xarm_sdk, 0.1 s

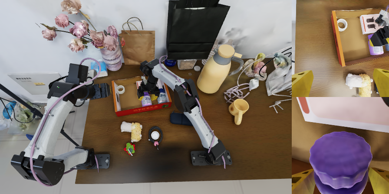R 351 9 39, -34 27 -90, 15 -93 -33, 68. L 277 234 254, 49 -20 -85, 1 -97 24, 79. Camera -133 6 919, 49 1 -87, -3 -100 -2
right.set_servo_cartesian([350.5, 9.1, 39.4, -159.8, 15.7, 15.1])
right.set_gripper_position(610)
left.set_servo_cartesian([276.9, 233.7, 254.3, 164.5, -28.1, 7.9])
left.set_gripper_position(712)

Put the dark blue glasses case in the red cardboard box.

right.set_servo_cartesian([353.1, 4.1, 112.4, -160.4, 6.6, 12.5])
right.set_gripper_position(607)
left.set_servo_cartesian([276.7, 233.6, 254.2, 164.5, -28.1, 7.9])
left.set_gripper_position(720)
